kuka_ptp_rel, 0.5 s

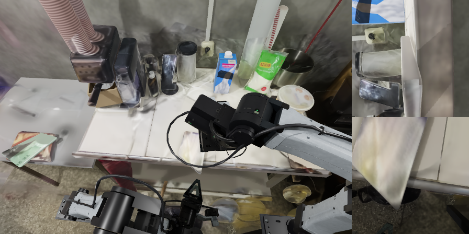R joints 66 95 99 -80 21 54, 191 -73 386, 41 7 -91, 16 -99 -1, 63. L joints -99 138 49 64 -82 67, 111 -32 162, 96 -27 -5, -4 4 -100, 62. Camera -77 -1 868, 58 9 -81, 9 -99 -4

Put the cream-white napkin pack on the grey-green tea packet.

R: GRIP(62.1)
L: PTP_REL {A1 4.99, A2 1.35, A3 2.58, A4 1.33, A5 0.56, A6 2.41}
L: GRIP(62.6)
